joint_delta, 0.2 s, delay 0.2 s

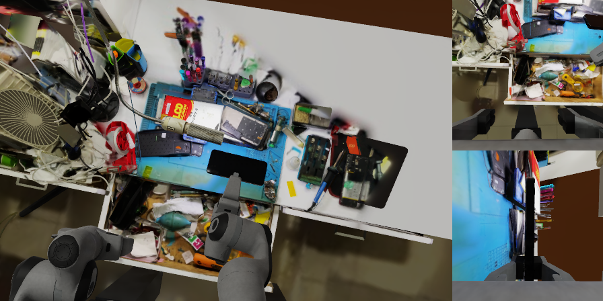R joints 45 29 -15 -126 -132 136 119, 563 -56 130, 92 -9 -37, 37 -4 93, 10. L joints 0 -39 0 -160 -1 121 45, 327 301 315, 0 -1 -100, -1 -100 1, 78. Camera 508 -32 1522, 10 1 -99, 15 -99 0

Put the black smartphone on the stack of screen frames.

R442585497631492564482494
